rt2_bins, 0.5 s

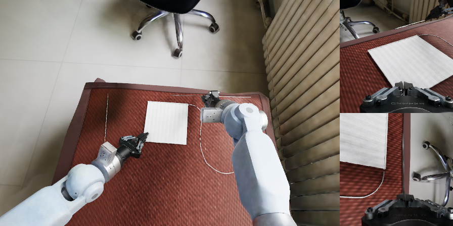R 784 -262 42, 64 27 -72, 74 2 67, 2. L 625 -59 14, 70 -45 -56, -53 -84 1, 4. Camera 365 -164 801, 41 3 -91, 7 -100 0

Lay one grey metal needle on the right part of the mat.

0 128 118 108 128 128 128 255 124 168 152 144 169 175 198
